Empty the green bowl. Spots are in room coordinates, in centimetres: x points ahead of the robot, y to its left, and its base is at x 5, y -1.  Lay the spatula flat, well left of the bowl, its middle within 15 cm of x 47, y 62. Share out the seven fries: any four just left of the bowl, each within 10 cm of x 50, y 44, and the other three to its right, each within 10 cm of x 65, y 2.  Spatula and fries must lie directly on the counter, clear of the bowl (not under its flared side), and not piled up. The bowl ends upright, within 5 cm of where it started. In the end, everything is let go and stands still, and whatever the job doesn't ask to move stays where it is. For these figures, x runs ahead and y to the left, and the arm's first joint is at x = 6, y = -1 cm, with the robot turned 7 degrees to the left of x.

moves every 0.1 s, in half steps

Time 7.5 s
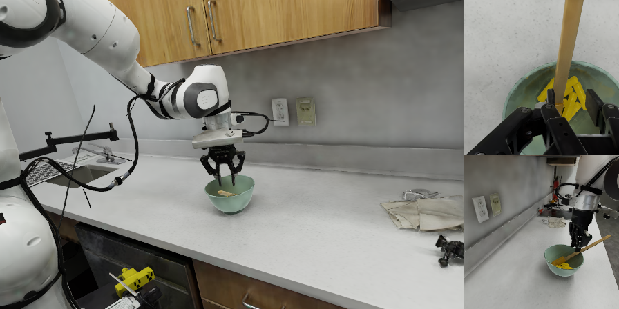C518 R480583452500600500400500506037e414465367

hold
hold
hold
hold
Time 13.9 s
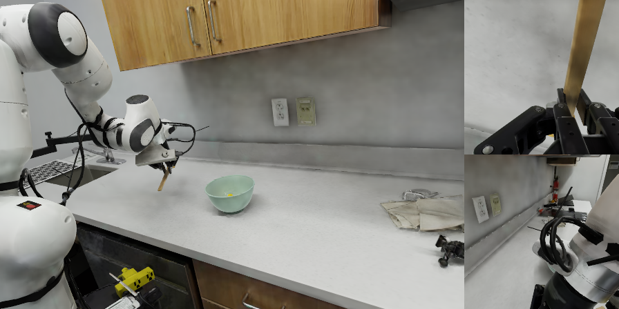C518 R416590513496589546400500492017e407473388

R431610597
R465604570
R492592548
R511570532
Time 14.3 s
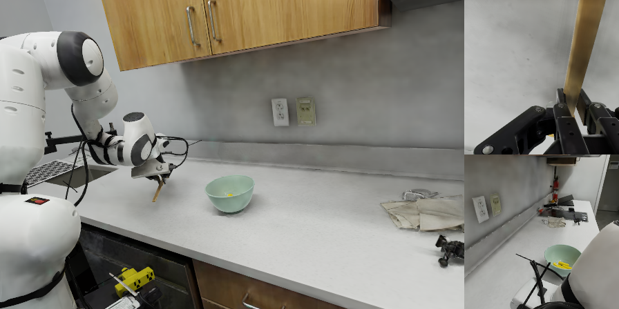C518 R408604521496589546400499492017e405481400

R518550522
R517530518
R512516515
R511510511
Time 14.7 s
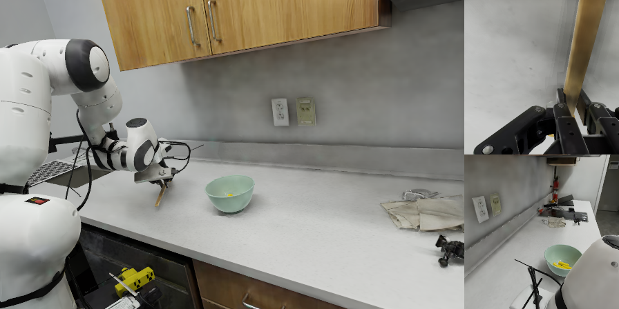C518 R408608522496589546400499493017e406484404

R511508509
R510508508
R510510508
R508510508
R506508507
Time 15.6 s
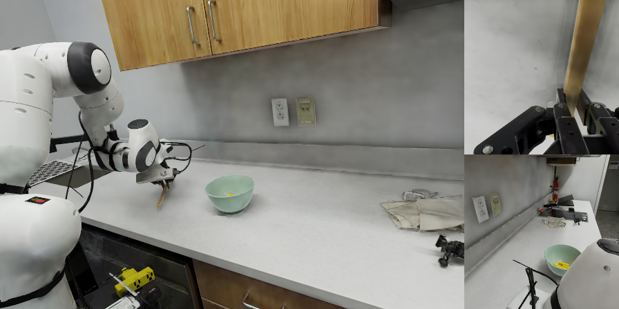C518 R410609523497589546400500493017e406485405

hold
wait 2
R501498498500500500514
R499498498500498500509
R499498498500498500509
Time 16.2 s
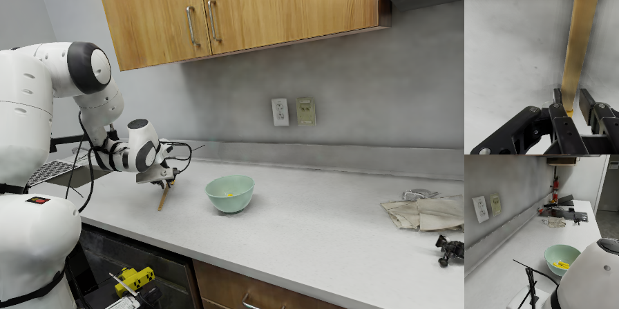C518 R410609523497588547400500493025e406485405

hold
hold
hold
hold
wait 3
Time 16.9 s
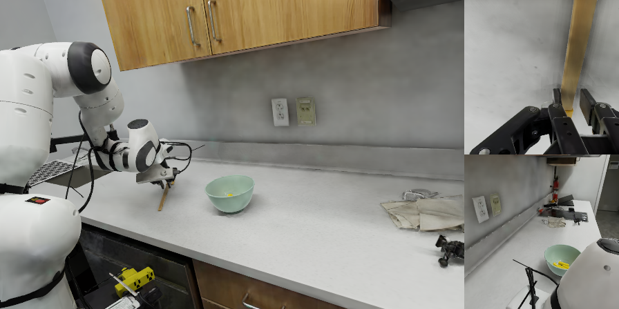C518 R410609523497588547400500493025e406485405

hold
R502470493
R503442489
R529420463497508503500
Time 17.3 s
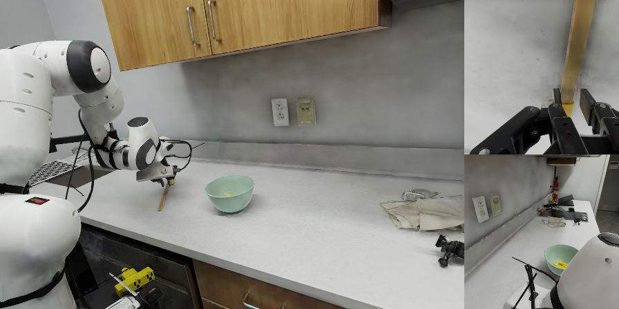C518 R410606524497588548400500493025e407484403

R557410435491516506500
R591420401487530512500
R614432378484544517500
R621446366483556521500
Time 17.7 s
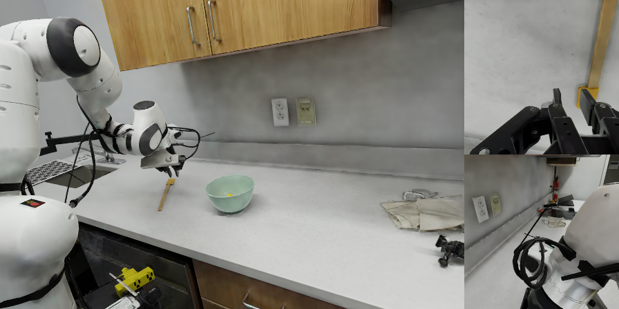C518 R425594515500590544400497505025e408476392

R620452362483564523500
R619456364484570525500
R615454367485574527500
R614456370486574526500
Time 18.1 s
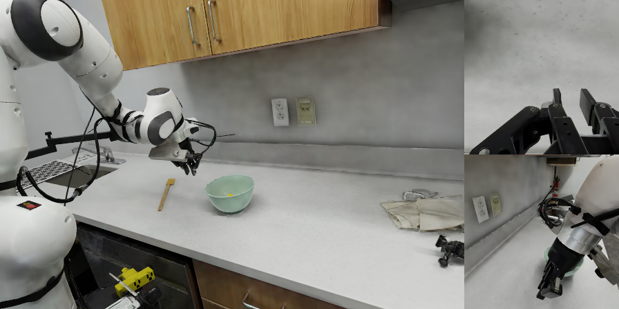C518 R446588497505593537408490537025e409469381

R615456374488576526500
R618466377489574522500
R620474378491570519500
R622488384492562517500
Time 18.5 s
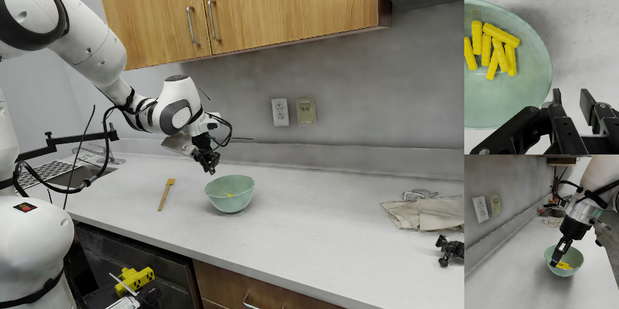C518 R467583480508595530427484567025e411466372

R622500390494556516500
R602506408497542513500
R580508429499530511500
R539506460500518508500
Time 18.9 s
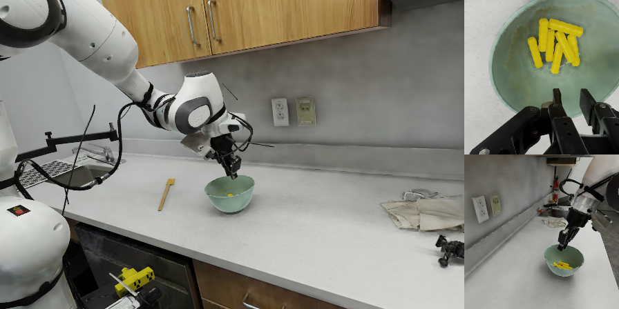C518 R485583465510596527442484580025e413465368

R508504485502512508500
R490502501502506508500
R485502504502504508500
R486502504502504508500
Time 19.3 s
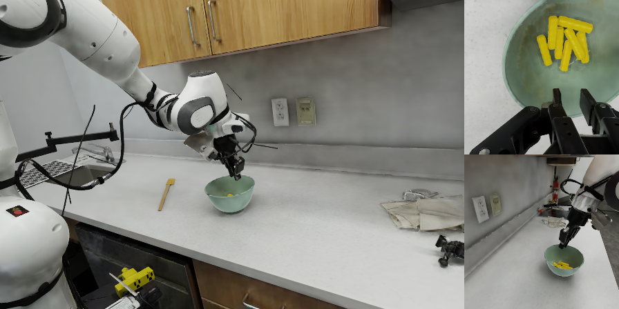C518 R486583464510596526444484581025e413465368

R486502504502504508500
R488500503502504506500
R491500505
R496498501
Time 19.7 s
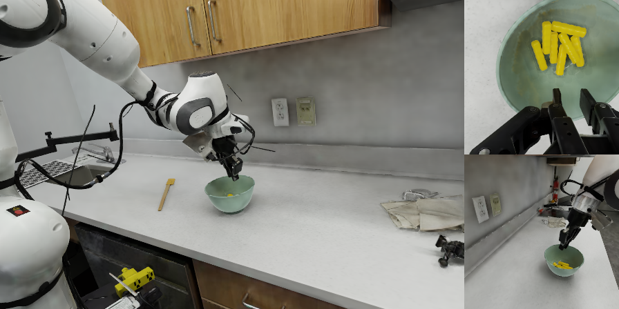C518 R485584465508596527446482582025e413465368

R500498500
hold
hold
hold
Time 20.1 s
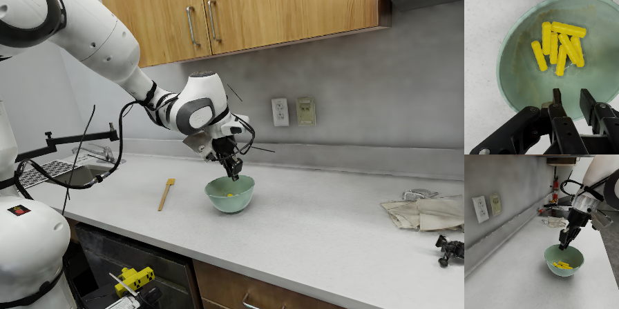C518 R485584464508596527446481582025e413465368

hold
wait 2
R485508504493472496500
R469520508487444491500
R462534512482416486500
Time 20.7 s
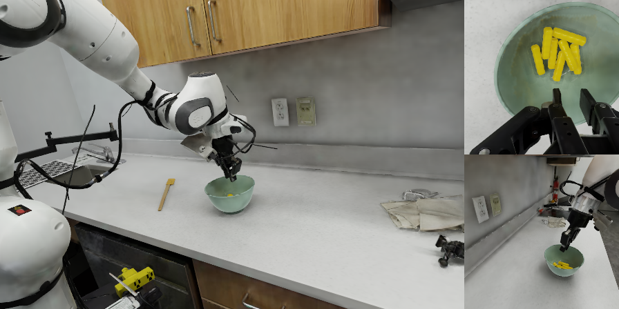C518 R481585465505597525434484574025e413465369

R461546517479402485500
R478566518482424488500
R494582522487452491500
R508584521492476492500
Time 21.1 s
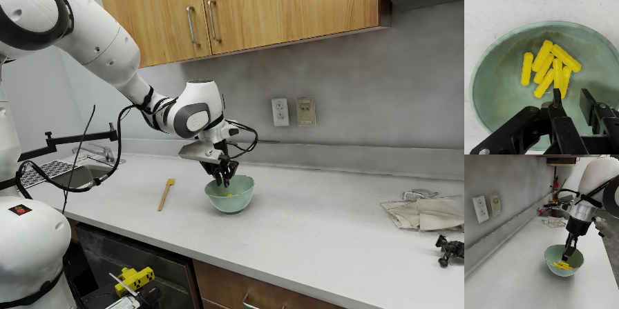C518 R475591466501598520413491548025e414467372

R516582522494488493500
R519568524498492494500
R519556524500494494500
R518544522503496495500
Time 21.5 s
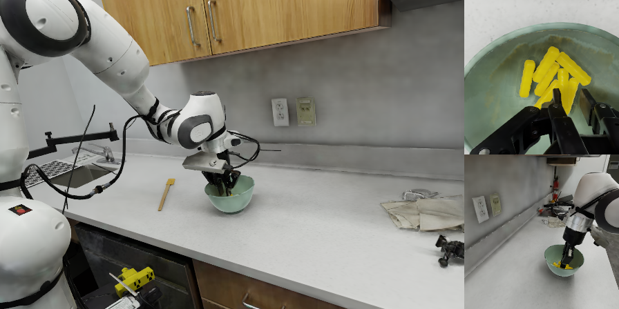C518 R476600467501598517411493546025e416469378

R516536521
R513526519
R513520517
R512516515
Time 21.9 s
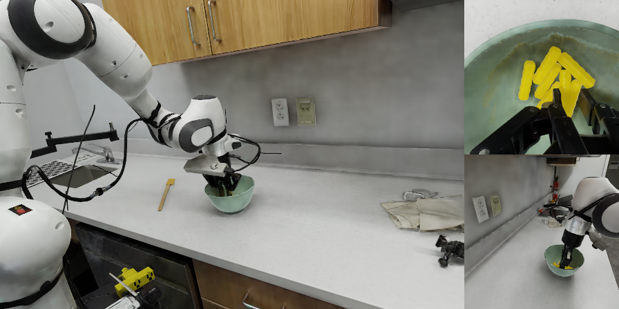C518 R476602467502598517411494545025e417470380

R512514515
R512514515
R511514511
R508512508
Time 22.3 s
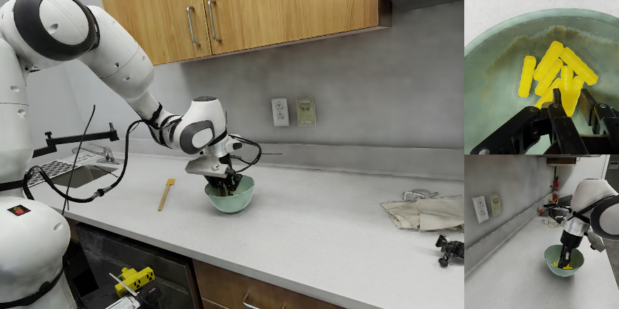C518 R477603469503598519411494545025e418471381

R505506505
hold
hold
R498496499
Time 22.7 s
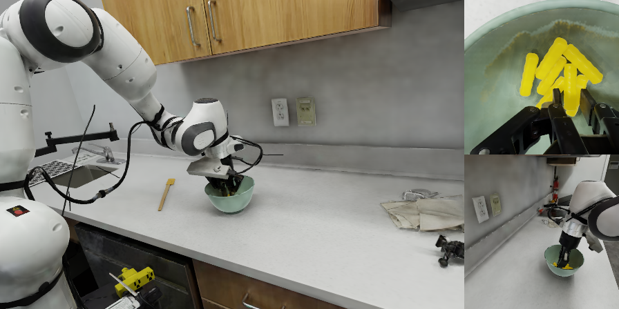C518 R478604470503598519411494545025e419472382

R497496497
R497496497
R497496497
R497496497
R497496497
R497496497
R497496497
R497498497498500501475
R497498497498500501475
R497498497498500501477
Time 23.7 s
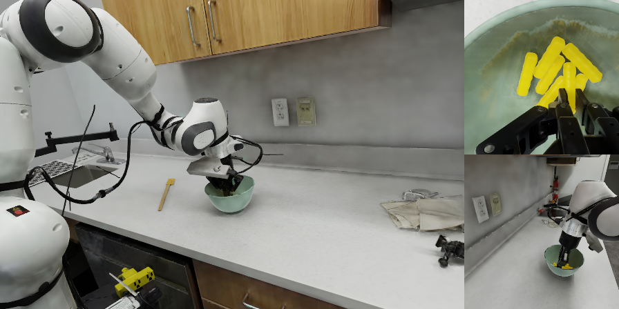C518 R478604470503598519411494544013e419472382

R497498495498500501487
R497498495498500501488
R497500495498500501488
R499500496
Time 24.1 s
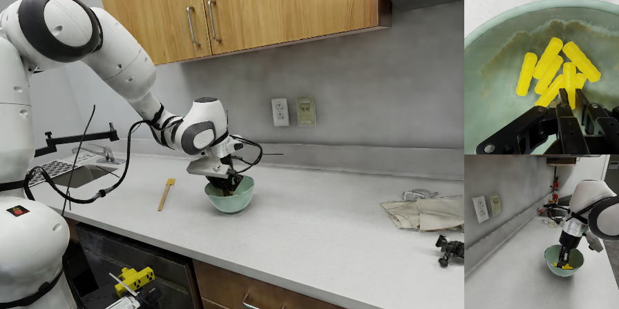C518 R478604470503598519411494544013e419472382

R499500496
hold
hold
hold
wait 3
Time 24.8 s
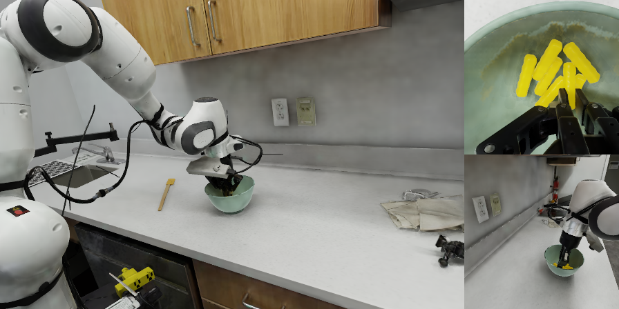C518 R477604469502598519411494544013e419472382

hold
hold
R500472500
R500444500
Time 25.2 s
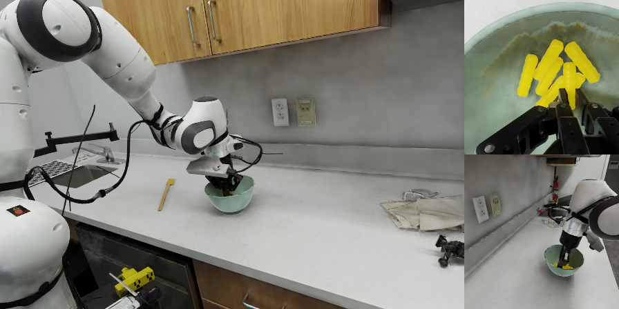C518 R477603469503598518410494544013e418471380

R500402500
R501368502
R514376492501504502490
R528396480
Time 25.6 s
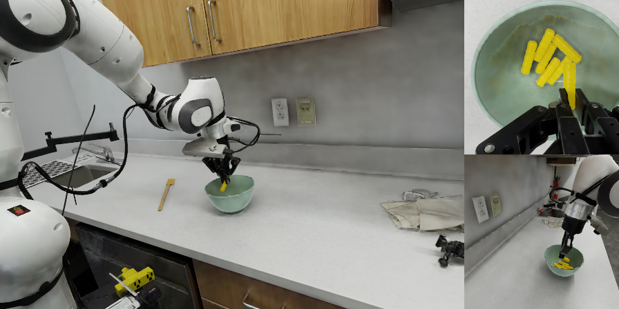C518 R478586468503598518411494545013e415467373

R563442450495508505490
R594478427489512507490
R624498406482516511490
R640506398476516513490
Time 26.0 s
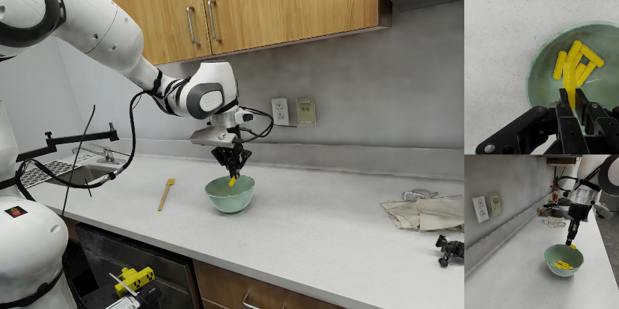C518 R489580455500599512415493553013e415466368

R649510400473516516490
R650516405469514517490
R653536413469514515490
R652554419467514515490
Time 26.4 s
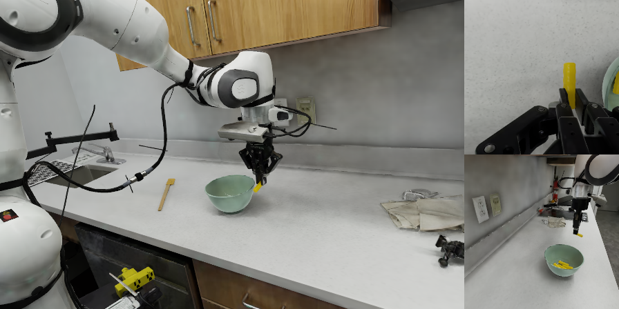C518 R508580436492600498422495563013e423469371

R650582426471512514490
R647600431473510514490
R625620450480506510490
R605632465487502506490
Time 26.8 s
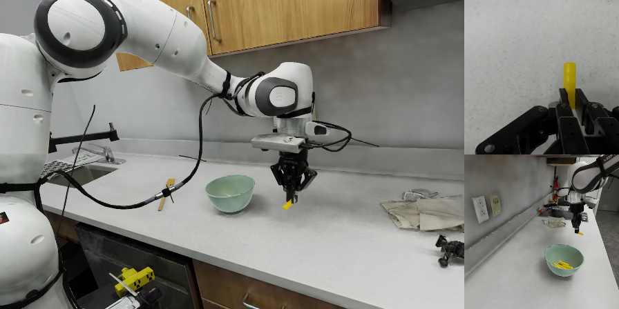C518 R525591422486598486429500570013e435478380

R570620489493496504490
R546602508499494502490
R533576522502494501490
R526556526506494500490
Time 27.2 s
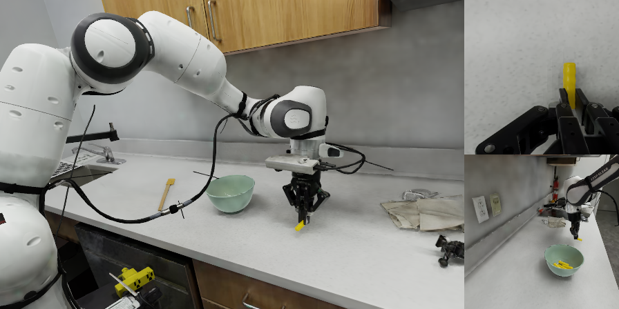C518 R530604419485597481429503570013e442485385

R522538527508494500490
R519528526508494500490
R517524526509496502490
R515524525509496502490
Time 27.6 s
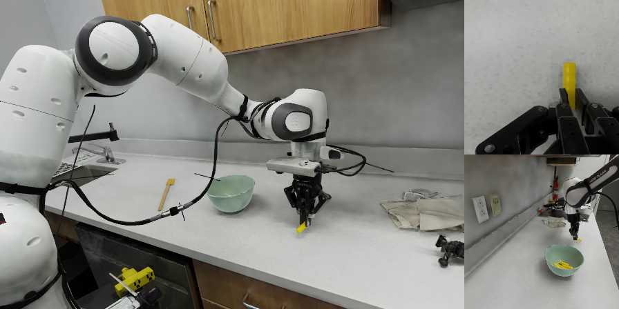C518 R531605419485597481429503570013e443486386

R515524525509496502490
R515524525509496502490
R513524524509496502490
R510518516507498502490
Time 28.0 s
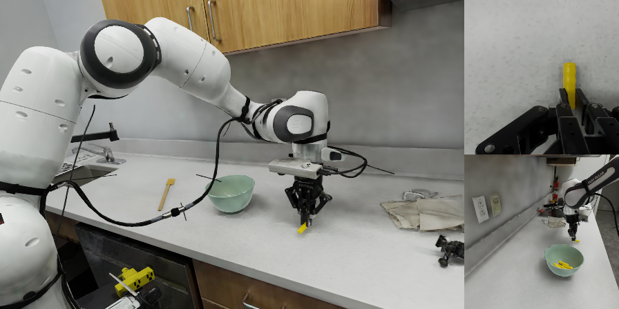C518 R531607421486597482428502569013e444488386

R506512509
R503502503
R501496502
R496494501
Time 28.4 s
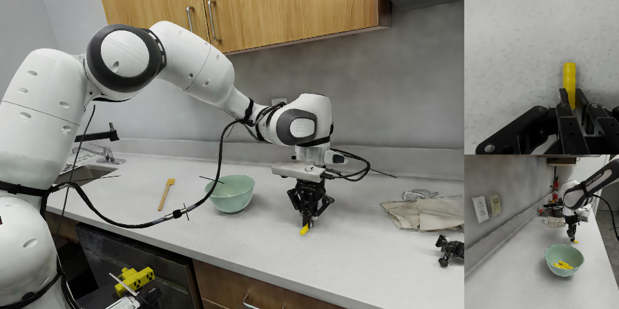C518 R533609422485598484427500569013e446489387

R496494501
R494496500
R493496498
R495496497
R495496497
R495496497
R495496497
R495496497500500500514
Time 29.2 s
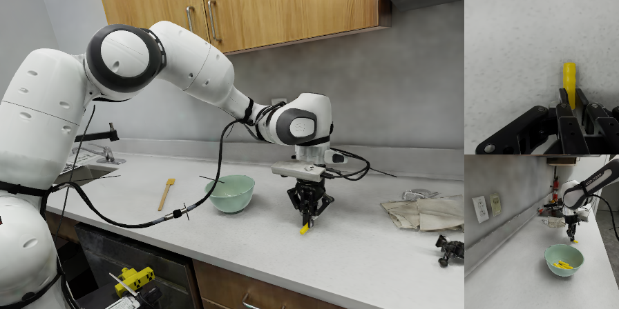C518 R533609422485598484427500569013e446489387

R495496497500500500507
R495496497500500500507
R493498496
R493500496
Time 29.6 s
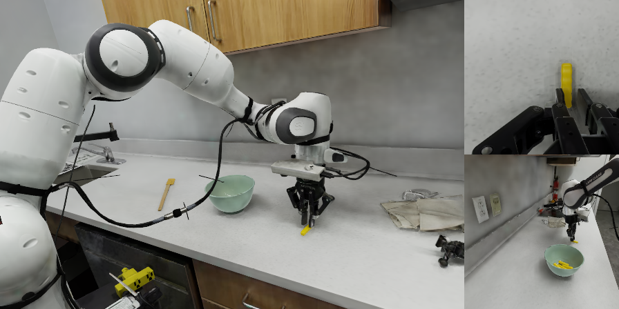C518 R533608422485598485427500569019e446489386

R495500497
hold
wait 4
R502474501
R503446503
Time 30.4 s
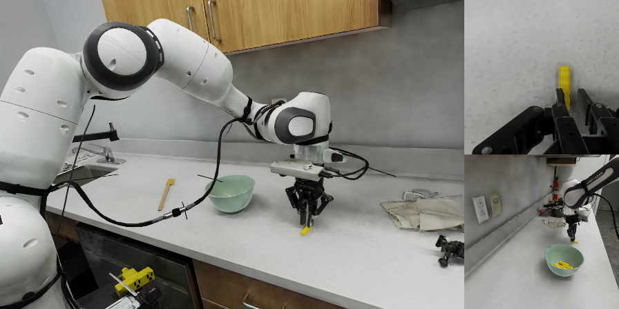C518 R532607422485598485427499569019e444487386

R477420523508504490500
R451404542514508482500
R417410562523518471500
R393424571530524465500
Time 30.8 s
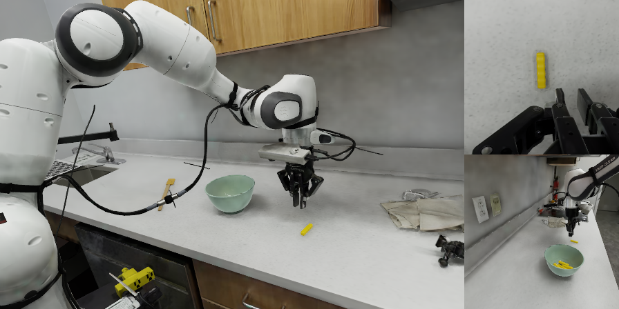C518 R528595431494600494430500571019e437480381

R381442567535528461500
R378452562540528462500
R380458555542530464500
R384460552542530464500
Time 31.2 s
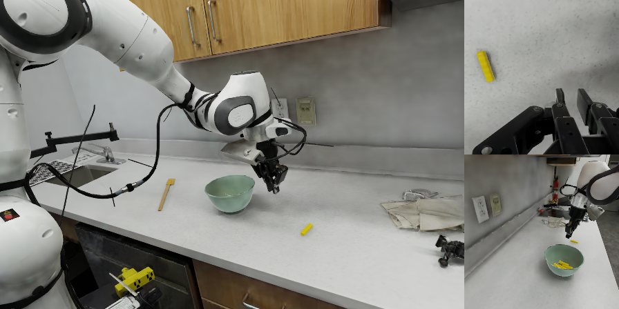C518 R512589443514598514440497580019e422469371

R378460556544532465500
R377464558545530467500
R404472543535522478500
R409480537527518486500
